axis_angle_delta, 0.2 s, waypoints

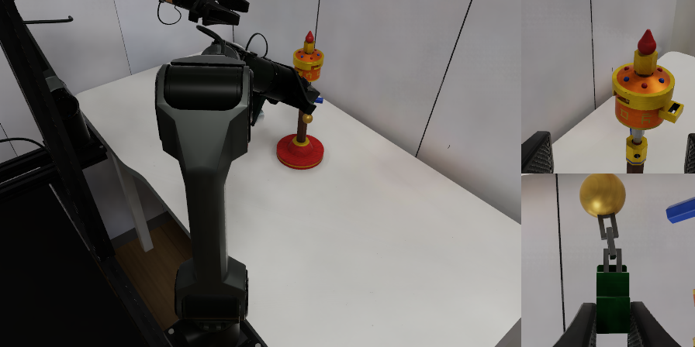R 381 -89 248, 83 -9 -55, 16 98 9, 14. L 372 131 341, 58 -79 -21, -81 -59 0, 59. Camera -134 -582 702, 45 57 -69, 78 -62 0

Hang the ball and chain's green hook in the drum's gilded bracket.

right position: -1.4 6.0 4.1; rotation: -0.33 -0.67 0.66 15.5; gripper: 0.0
left position: 0.0 0.0 0.0; rotation: 0.53 0.80 0.30 0.3; gripper: 6.0
